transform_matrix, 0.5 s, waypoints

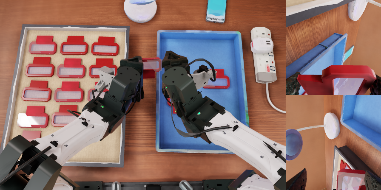R 356 -50 165, 85 16 -49, -50 -3 -87, 63. L 356 37 120, 77 -31 -56, 59 -1 81, 70. Camera 35 22 888, 30 0 -95, -1 -100 -1
right matrix: 0.157 -0.496 0.854 0.356 -0.986 -0.035 0.161 -0.050 -0.050 -0.868 -0.494 0.165; gripper: 0.063
left matrix: 0.254 0.588 0.768 0.356 0.951 -0.007 -0.309 0.037 -0.177 0.809 -0.561 0.120; gripper: 0.070

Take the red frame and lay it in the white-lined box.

right matrix: 0.377 -0.449 0.810 0.351 -0.925 -0.150 0.348 -0.063 -0.035 -0.881 -0.472 0.163; gripper: 0.064
left matrix: 0.183 0.850 0.493 0.364 0.922 0.025 -0.386 0.037 -0.340 0.526 -0.780 0.134; gripper: 0.055
